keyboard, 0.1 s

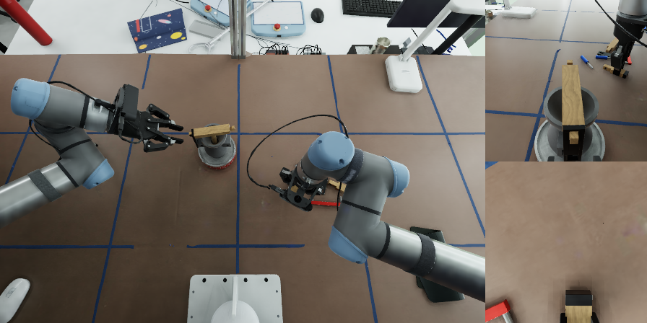R 180 680 160, 0 100 -1, -87 1 49, 25. L -183 534 283, 76 64 8, 10 0 -99, 40. Camera 696, 1 94 35, 100 -1 0

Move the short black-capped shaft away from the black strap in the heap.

R> d1 r1 l1 z16 L> x1
